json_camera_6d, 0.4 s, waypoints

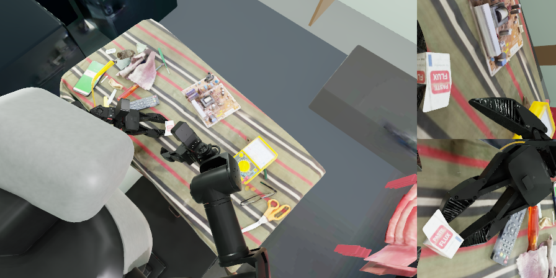R -138 3 960, -58 -24 78, 65 -71 27, 79. L -161 -46 1014, 86 11 49, 8 94 -34, 31. Camera 946, 0 -35 -94
{"right": {"position": [-0.138, 0.003, 0.960], "rotation": [-0.488, -0.665, -0.565, 0.653, -0.708, 0.269], "gripper": 0.079}, "left": {"position": [-0.161, -0.046, 1.014], "rotation": [0.497, -0.328, -0.804, 0.075, 0.939, -0.336], "gripper": 0.031}}

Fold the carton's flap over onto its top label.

{"right": {"position": [-0.139, 0.003, 0.977], "rotation": [-0.487, -0.666, -0.565, 0.654, -0.707, 0.270], "gripper": 0.029}, "left": {"position": [-0.161, -0.046, 1.014], "rotation": [0.497, -0.328, -0.803, 0.077, 0.939, -0.336], "gripper": 0.028}}
